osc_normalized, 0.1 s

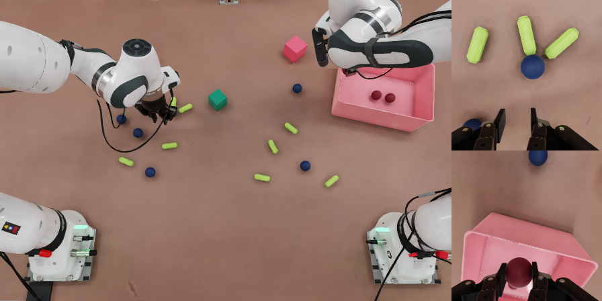R 515 -385 171, 1 -34 -94, 100 7 -1, 35. L 380 244 60, -6 3 -100, -20 -98 -1, 35. Camera -107 9 1032, 36 1 -93, 1 -100 0

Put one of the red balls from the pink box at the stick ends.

[-0.002, 0.063, -0.012, 0.007, 0.003, 0.048, 1.00, -0.019, 0.019, 0.002, 0.004, 0.002, 0.051, 0.22]
